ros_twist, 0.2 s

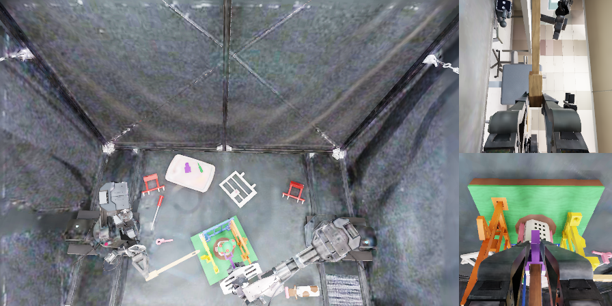R -133 -47 133, 35 17 -92, -46 89 -1, 10. L -171 281 126, -88 -48 0, 0 -1 100, 16. Camera -197 -1 1249, 44 -2 -90, 2 -100 3

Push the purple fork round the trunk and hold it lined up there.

right_twist: {linear: {x: 0.022, y: 0.011, z: 0.002}, angular: {x: 0.00, y: 0.00, z: 0.00}}
right_gripper: {position: 0.000}
left_twist: {linear: {x: 0.000, y: 0.000, z: 0.000}, angular: {x: 0.00, y: 0.00, z: 0.00}}
left_gripper: {position: 0.000}
